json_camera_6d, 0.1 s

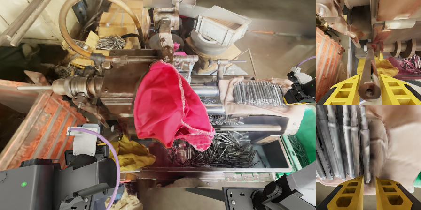R 537 -12 591, -5 46 89, 100 2 5, 14. L -185 127 452, -1 -24 97, 100 4 3, 26. Camera 539, -1 -48 -88
{"right": {"position": [0.537, -0.012, 0.591], "rotation": [-0.009, -0.888, 0.461, 0.999, 0.016, 0.050], "gripper": 0.014}, "left": {"position": [-0.185, 0.127, 0.452], "rotation": [0.045, -0.969, -0.242, 0.999, 0.040, 0.025], "gripper": 0.026}}

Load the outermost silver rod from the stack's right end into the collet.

{"right": {"position": [0.535, -0.008, 0.592], "rotation": [-0.011, -0.879, 0.477, 0.998, 0.022, 0.064], "gripper": 0.011}, "left": {"position": [-0.185, 0.127, 0.452], "rotation": [0.043, -0.969, -0.243, 0.999, 0.038, 0.024], "gripper": 0.000}}
